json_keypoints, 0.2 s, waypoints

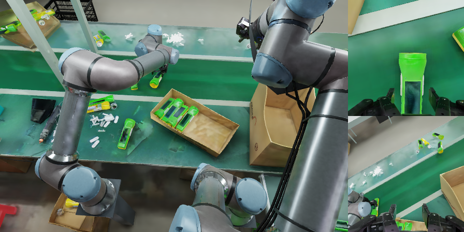R 397 -249 553, 65 1 -76, -38 -87 -33, 49. L 760 123 52, 0 0 -100, 25 97 0, 63. Camera -176 -35 936, 57 3 -82, 7 -100 1
{"right": {"points": [319.7, -249.3, 644.0, 410.5, -218.7, 563.9, 384.3, -278.7, 541.2]}, "left": {"points": [759.8, 122.6, 172.3, 770.0, 163.1, 52.5, 749.2, 83.0, 52.2]}}

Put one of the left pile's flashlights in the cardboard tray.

{"right": {"points": [319.8, -249.3, 644.0, 410.5, -218.8, 563.8, 384.3, -278.6, 541.1]}, "left": {"points": [760.0, 124.7, 158.4, 770.1, 165.2, 38.5, 749.3, 85.2, 38.2]}}
